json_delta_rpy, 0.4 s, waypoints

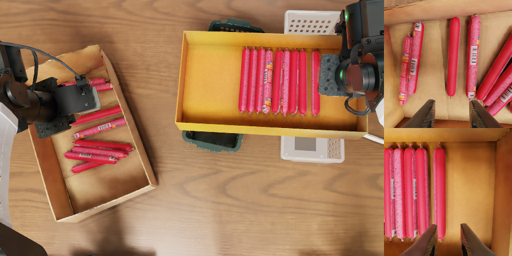R 391 -206 198, 33 1 -94, -4 -100 -2, 21. L 343 318 143, 22 -15 -96, -94 -31 -16, 29. Camera 144 -3 875, 21 9 -97, 2 -100 -9

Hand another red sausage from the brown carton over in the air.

{"right": {"grip": 0.21}, "left": {"position": {"x": -14.8, "y": 7.8, "z": -99.6}, "rotation": {"roll": -2.5, "pitch": 15.7, "yaw": -0.7}, "grip": 0.31}}
